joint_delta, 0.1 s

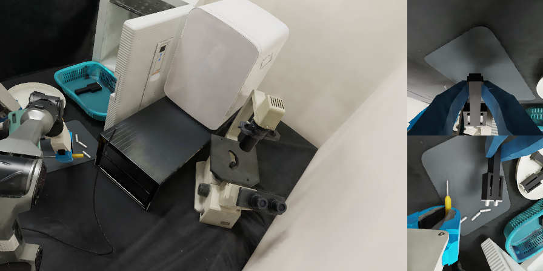R joints 45 87 -60 -3 49 37, 293 -62 51, 28 12 -95, 56 78 27, 10. L joints -7 71 -41 -43 55 13, 243 85 62, 26 -54 -80, 71 67 -22, 15. Camera -108 -560 879, 71 23 -67, 57 -75 35

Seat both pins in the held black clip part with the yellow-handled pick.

R440432613490268544496 L437612345636615343496
